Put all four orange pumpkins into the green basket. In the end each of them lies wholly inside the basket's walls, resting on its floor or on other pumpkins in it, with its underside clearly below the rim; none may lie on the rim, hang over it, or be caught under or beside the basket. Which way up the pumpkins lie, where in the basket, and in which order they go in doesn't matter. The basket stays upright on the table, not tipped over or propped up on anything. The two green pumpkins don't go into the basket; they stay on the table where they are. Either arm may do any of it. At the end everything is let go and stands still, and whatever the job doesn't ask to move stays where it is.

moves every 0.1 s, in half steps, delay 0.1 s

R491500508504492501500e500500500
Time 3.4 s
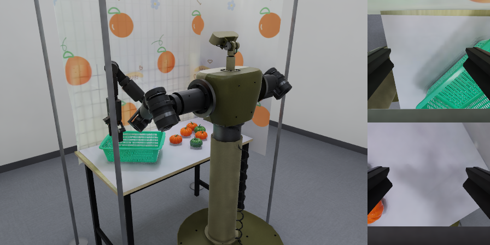C520 R570666707501600498600499493078e575632664 L415639561497600499438499578079e456607578

R466500526512468505500e503504500
R429498542521440507500e507506498
R395496546528422510500e508508496
R371494534528412513500e509510495
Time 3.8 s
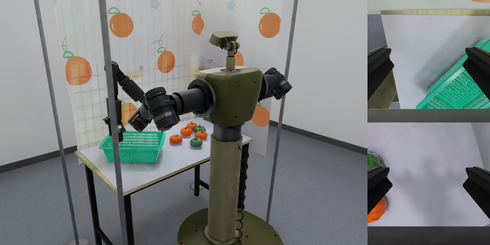C520 R555665715493599511594503533078e576632663 L415639561497600499438499578079e456607578

R356492511527412514500e510510498
R363490491523420516500e510510498
R388492478517436514500e508508496
R434496482509464508500e506504499
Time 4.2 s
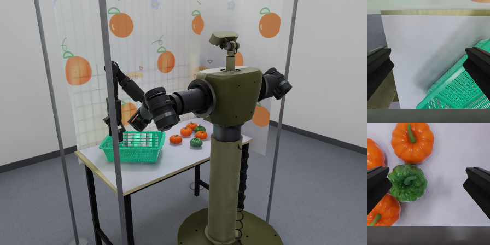C520 R526662714472594519560501580078e577634662 L415639561497600499438499578079e456607578

R476500491503488503500e503502500
hold
hold
hold
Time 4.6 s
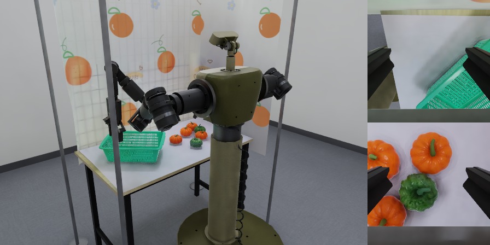C520 R523663713470594519555501584078e577634662 L415639561497600499438499578079e456607578

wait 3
R491506508500500500460
R483510514500500500460
R482512516500500500460
R483510514500500500479
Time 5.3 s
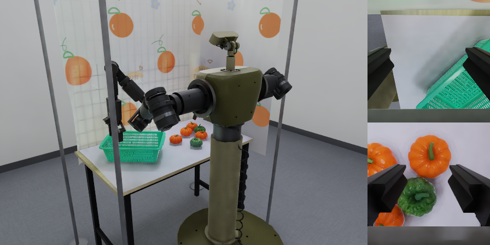C520 R521665716471594519555500584030e577634662 L415639561497600499438499578079e456607578

R483512514
R483514514
R483514514
R484512513
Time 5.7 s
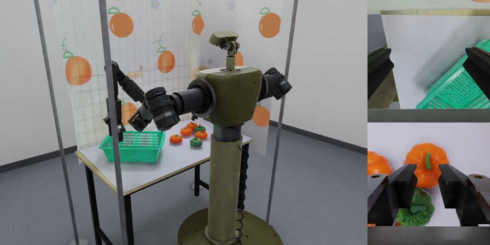C520 R518667719471594519555500583026e576633663 L415639561497600499438499578079e456607578

R487514513
R486516514
R483516514
R487514513
